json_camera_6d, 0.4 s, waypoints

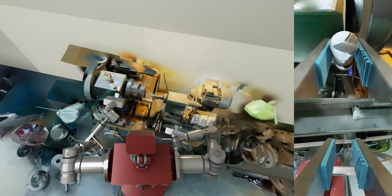R 243 284 1357, 21 13 97, 94 25 -23, 20. L -228 -11 1317, 12 -31 94, 98 19 -7, 27. Camera 1406, 0 -48 -88
{"right": {"position": [0.243, 0.284, 1.357], "rotation": [0.268, -0.961, 0.068, 0.941, 0.246, -0.231], "gripper": 0.020}, "left": {"position": [-0.228, -0.011, 1.317], "rotation": [0.154, -0.932, -0.329, 0.981, 0.185, -0.065], "gripper": 0.027}}

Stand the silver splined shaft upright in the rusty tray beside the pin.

{"right": {"position": [0.242, 0.284, 1.357], "rotation": [0.269, -0.961, 0.066, 0.941, 0.248, -0.229], "gripper": 0.019}, "left": {"position": [-0.132, 0.126, 1.402], "rotation": [0.254, -0.902, -0.350, 0.943, 0.311, -0.118], "gripper": 0.015}}
